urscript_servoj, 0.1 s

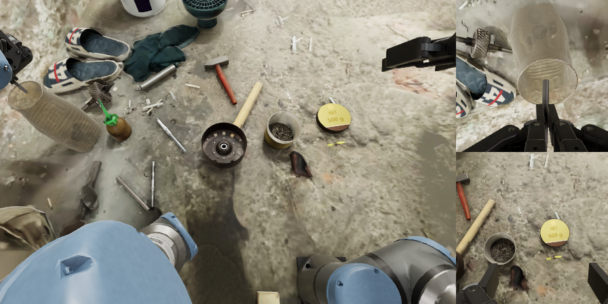R joints -71 -54 -111 -76 83 15, 375 -309 417, 49 3 -87, 3 -100 -2, 87. L joints -52 -78 -111 -60 98 159, 442 494 307, 20 34 -92, -86 50 0, 6. Camera 77 2 745, 39 0 -92, 0 -100 0
servoj([-1.2448, -0.9370, -1.9459, -1.3279, 1.4418, 0.2557]) # right
rq_move(1) # right
servoj([-0.9040, -1.3604, -1.9332, -1.0406, 1.7159, 2.7835]) # left
rq_move(237) # left

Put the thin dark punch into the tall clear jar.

servoj([-0.8859, -1.3613, -1.9422, -1.0154, 1.7109, 2.7928]) # left
rq_move(255) # left
